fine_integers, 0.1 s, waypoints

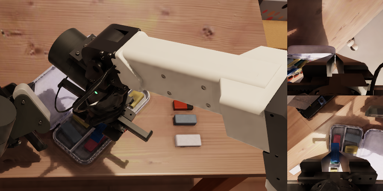R 240 -32 58, 1 -1 -100, 59 81 0, 18. L 311 98 74, 84 -28 -46, 53 57 63, 2. Camera -22 4 696, 45 -16 -88, -6 -99 15
23962,-3154,5795,9753,29769,-58,1812,31144,9794,7381,10826,17473,2878,213

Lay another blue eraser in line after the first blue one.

27031,-5674,6146,4528,30987,-49,528,31152,9792,7387,10907,17426,2796,0
